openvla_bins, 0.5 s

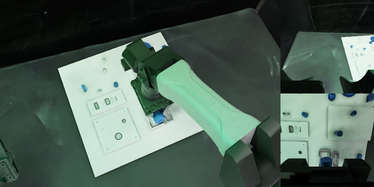R 47 55 740, -3 28 96, 91 -39 14, 28. L -304 144 535, -24 -37 90, 95 -29 13, 73. Camera 767, 0 -42 -91

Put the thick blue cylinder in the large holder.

128 128 128 128 128 128 0 128 128 128 128 128 128 252
